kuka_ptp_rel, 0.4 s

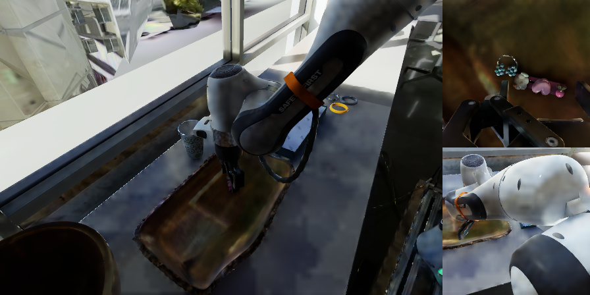R joints 18 21 5 -122 -5 143 -38, 526 224 30, 0 -1 -100, -90 43 0, 76. Camera 203 568 574, 54 -53 -66, -72 -69 -4

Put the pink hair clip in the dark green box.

PTP_REL {A1 -0.03, A2 0.00, A3 -0.04, A4 -0.37, A5 -0.03, A6 0.38, A7 -0.02}
GRIP(75.3)
